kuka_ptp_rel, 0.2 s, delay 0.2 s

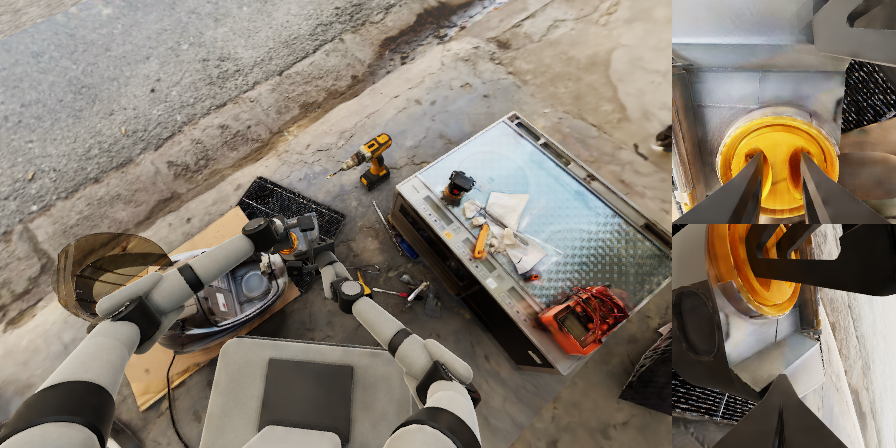R joints -14 24 -56 -84 -44 11 0, 480 44 124, 70 55 -46, 55 0 84, 0. L joints -35 26 -55 -84 -10 58 -49, 475 125 120, 6 -6 -100, -93 -37 -4, 24. Camera 196 -109 956, 38 9 -92, 8 -99 -7

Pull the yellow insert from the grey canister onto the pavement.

R: PTP_REL {A1 0.01, A2 0.11, A3 -0.05, A4 -0.11, A5 0.07, A6 0.06, A7 -0.02}
L: PTP_REL {A1 0.01, A2 0.01, A3 0.03, A4 -0.07, A5 -0.03, A6 -0.01, A7 0.08}
L: GRIP(0.0)
